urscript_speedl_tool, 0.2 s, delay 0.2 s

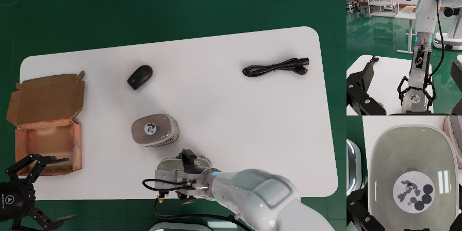R -106 775 -78, -45 90 0, 3 2 100, 100. L -263 444 -72, 97 12 21, 21 -3 -98, 103. Camera 894, -15 98 14, 99 16 0

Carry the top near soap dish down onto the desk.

speedl(in_tool([0.248, -0.019, 0.091, -0.01, 0.04, 0.00]), a=5) # right
rq_move(41) # right
speedl(in_tool([0.000, 0.000, 0.000, 0.00, 0.00, 0.00]), a=5) # left
rq_move(0) # left
